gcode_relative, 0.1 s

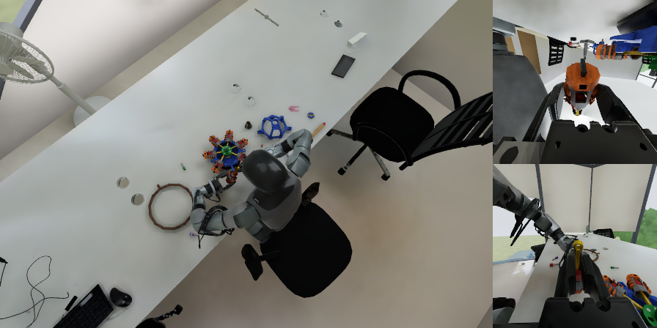R 183 19 176, 20 96 22, 98 -20 -2, 5. L 192 54 99, -23 -96 -14, 97 -23 -1, 44. Camera -76 196 1235, 23 -20 -95, -68 -74 -1

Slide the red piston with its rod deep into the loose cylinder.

T1 G91 G1 X-0.3 Y-0.3 Z-0.7 A0.0 B0.0 C0.0 S0.0
T2 G91 G1 X0.0 Y0.0 Z0.0 A0.0 B0.0 C0.0 S0.0
